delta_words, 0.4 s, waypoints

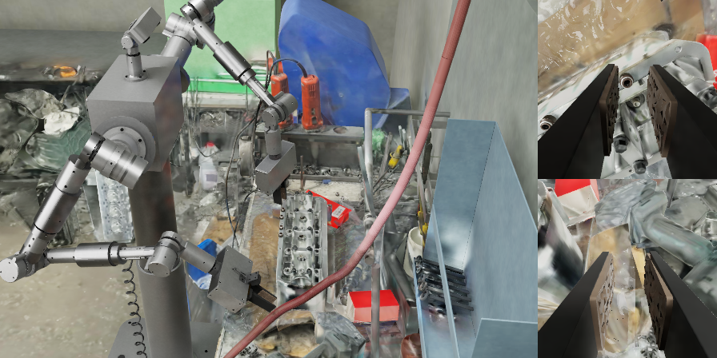R 1 1144 1128, 78 62 -6, -10 2 -99, 19. L 34 1116 1533, 10 99 12, 53 -16 83, 18. Camera 1301, 0 56 83, 100 0 0

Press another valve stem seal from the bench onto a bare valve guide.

R right 0 open 1 L right 116 up 11 away 94 tipnear 5 cw 10 tipleft 4 open 1
